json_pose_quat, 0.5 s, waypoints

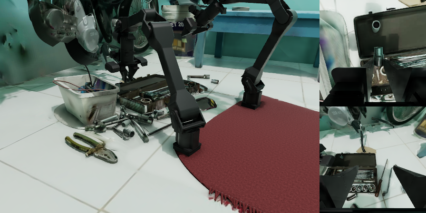R 354 -217 289, 75 3 -66, 3 -100 -1, 86. L 447 103 107, 16 -4 -99, -11 -99 3, 18. Camera -348 712 409, 64 -66 -40, -72 -70 0
{"right": {"position": [0.354, -0.217, 0.289], "rotation": [0.013, -0.910, -0.012, -0.414], "gripper": 0.086}, "left": {"position": [0.447, 0.103, 0.107], "rotation": [0.018, 0.995, -0.054, 0.079], "gripper": 0.018}}

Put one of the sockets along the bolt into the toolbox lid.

{"right": {"rotation": [0.014, -0.910, -0.012, -0.414]}, "left": {"position": [0.467, 0.085, 0.091], "rotation": [0.018, 0.995, -0.059, 0.082], "gripper": 0.000}}
